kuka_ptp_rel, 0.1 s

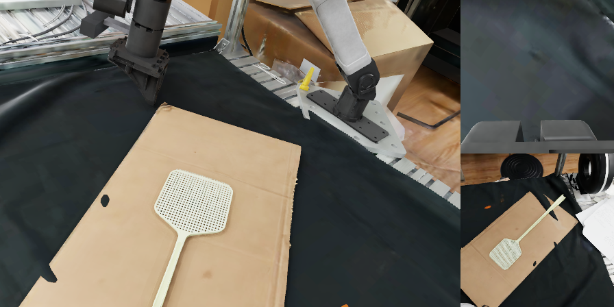R joints -33 135 111 -58 -1 19, 383 -231 20, 12 -7 -99, -79 -61 -5, 0. Camera 797 283 445, -64 -46 -62, -70 67 23

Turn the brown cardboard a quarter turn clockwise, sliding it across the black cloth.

PTP_REL {A1 0.41, A2 -0.63, A3 -1.08, A4 0.46, A5 0.02, A6 0.32}
